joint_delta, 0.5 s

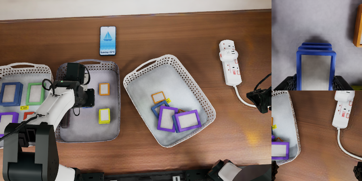R joints -48 77 80 -79 -33 -55, 241 -373 261, 53 23 -82, 24 -96 -11, 88. L joints -6 96 53 -36 -1 -5, 311 223 46, 20 -1 -98, 0 -100 1, 38. Camera 16 28 905, 36 -1 -93, -4 -100 -1

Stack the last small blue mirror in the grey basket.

L498489509493499495517
